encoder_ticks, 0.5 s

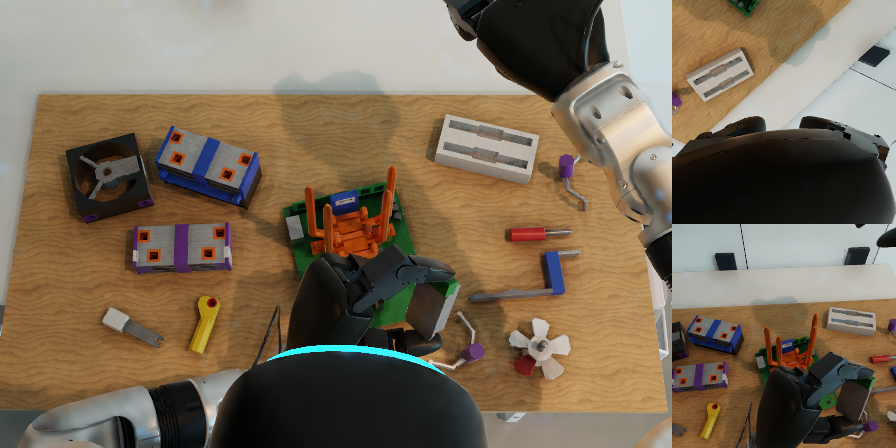R joints -63 -53 51 13 -28 -4 -1, 424 -88 252, 39 26 -88, 46 78 43, 26, tips -30 67 135, -29 100 127, -56 40 57. L joints -22 28 -73 4 22 -8 69, 221 -61 151, 21 -96 -17, 56 -2 83, 63, tips 8 47 133, 8 121 137, 43 42 57. Camera 0 0 859, 38 4 -92, 9 -100 -1
1334,1440,2629,2200,1726,1999,2037,26,-30,67,135,-29,100,127,-56,40,57,1793,2369,1213,2088,2295,1954,2836,63,8,47,133,8,121,137,43,42,57

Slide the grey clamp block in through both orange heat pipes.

1337,1434,2616,2204,1797,1980,2098,60,-31,58,136,-31,107,128,-56,40,57,1795,2369,1213,2086,2296,1953,2837,18,8,47,133,8,121,137,43,42,57
